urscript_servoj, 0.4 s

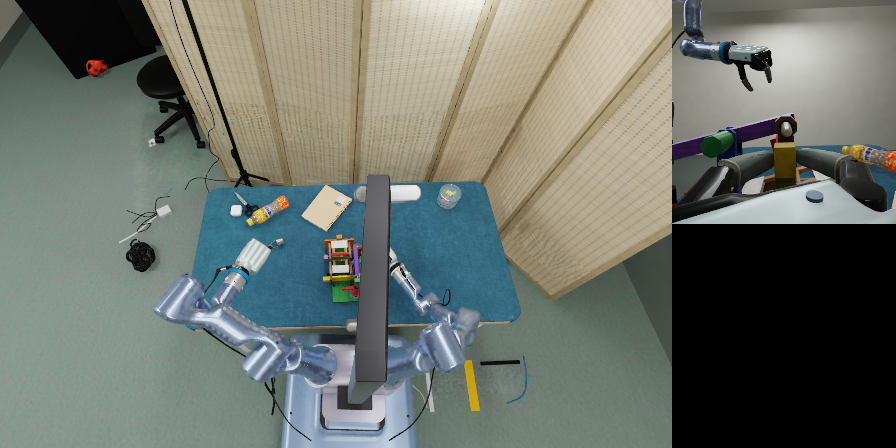R joints 26 -114 43 -53 51 -44 274, 435 -54 159, -3 96 27, 100 4 -3, 16, tips -6 77 132, -4 117 139, -12 86 85, -30 86 81, -49 91 78. L joints -51 -33 30 -122 84 80 26, 352 317 270, 32 6 -94, 82 -51 25, 64, tips -8 54 136, -7 137 145, 5 86 85, 23 87 81, 41 93 78. Camera -154 43 1403, 49 1 -87, -1 -100 -1
servoj([0.4500, -1.9866, 0.7444, -0.9260, 0.8816, -0.7740, 4.7893]) # right
rq_move(215) # right
set_thumb([-0.006, 0.077, 0.132]) # right
set_index([-0.004, 0.117, 0.139]) # right
set_middle([-0.012, 0.086, 0.085]) # right
set_ring([-0.030, 0.086, 0.081]) # right
set_little([-0.049, 0.091, 0.078]) # right
servoj([-0.8816, -0.5696, 0.5211, -2.1227, 1.4726, 1.3957, 0.4566]) # left
rq_move(91) # left
set_thumb([-0.008, 0.054, 0.136]) # left
set_index([-0.007, 0.137, 0.145]) # left
set_middle([0.005, 0.086, 0.085]) # left
set_ring([0.023, 0.087, 0.081]) # left
set_little([0.041, 0.093, 0.078]) # left

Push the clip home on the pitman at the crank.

servoj([0.4512, -1.9729, 0.7324, -0.9515, 0.9113, -0.7569, 4.7478]) # right
rq_move(255) # right
rq_move(76) # left
